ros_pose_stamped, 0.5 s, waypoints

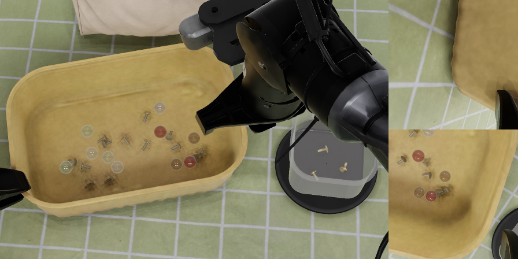R 372 -63 104, 16 7 -99, 47 -88 2, 6. L 299 186 65, 40 -71 -58, 28 -50 82, 13. Camera 14 -15 865, 40 2 -91, 4 -100 -1
right_pose: {position: {x: 0.3720, y: -0.0625, z: 0.1041}, orientation: {x: -0.967, y: -0.241, z: -0.086, w: 0.013}}
right_gripper: {position: 0.0065}
left_pose: {position: {x: 0.2991, y: 0.1861, z: 0.0651}, orientation: {x: 0.859, y: 0.224, z: 0.116, w: 0.446}}
left_gripper: {position: 0.0131}

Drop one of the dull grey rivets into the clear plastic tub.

right_pose: {position: {x: 0.3575, y: -0.1326, z: 0.0834}, orientation: {x: -0.953, y: -0.299, z: -0.043, w: 0.004}}
right_gripper: {position: 0.0017}
left_pose: {position: {x: 0.2993, y: 0.1860, z: 0.0649}, orientation: {x: 0.859, y: 0.224, z: 0.116, w: 0.446}}
left_gripper: {position: 0.0115}
